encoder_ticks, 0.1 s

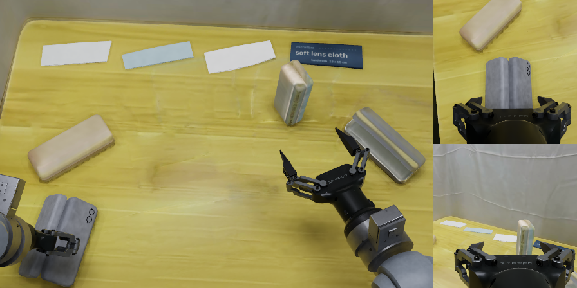R joints -105 72 32 128 12 -13 -1, 423 -223 174, 96 14 -25, 15 -99 2, 102. L joints -21 -21 91 -115 -108 41 -29, 400 246 62, 24 -13 -96, -47 -88 0, 102. Camera 96 21 1005, 39 -10 -91, -25 -97 0
848,2872,2413,3504,2187,1895,2035,102,1808,1806,3080,743,823,2517,1716,102

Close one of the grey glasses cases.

848,2872,2413,3504,2187,1895,2035,102,1830,1750,3083,801,801,2514,1718,102
